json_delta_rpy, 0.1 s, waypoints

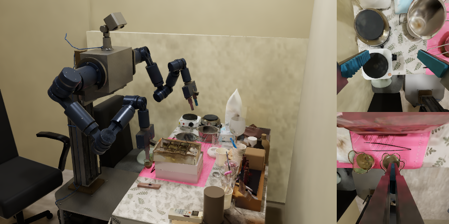R 311 -173 71, 7 0 -100, 7 -100 0, 0. L 397 427 174, 30 0 -95, 0 -100 0, 91. Camera 959 -1611 900, -32 88 -34, 94 35 0

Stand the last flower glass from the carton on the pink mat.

{"right": {"position": {"x": 1.9, "y": -10.7, "z": 73.8}, "rotation": {"roll": 0.0, "pitch": -5.9, "yaw": -8.0}}, "left": {"position": {"x": -0.9, "y": -1.6, "z": -1.9}}}
